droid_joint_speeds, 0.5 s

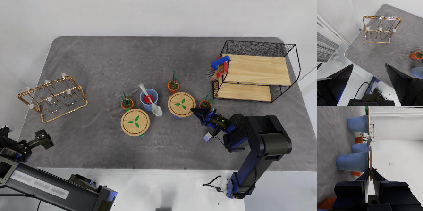R joints 2 108 20 91 -61 -89, 319 -140 117, 44 90 -1, 2 0 100, 4. L joints 69 50 69 -80 23 32, 132 439 251, 49 30 -82, 51 -86 0, 90. Camera -7 2 887, 41 1 -91, 1 -100 -1

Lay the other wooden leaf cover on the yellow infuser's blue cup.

[0.00, 0.04, 0.00, 0.04, 0.01, 0.00, 0.79, 0.00, 0.00, 0.00, 0.00, 0.00, 0.00, 0.04]
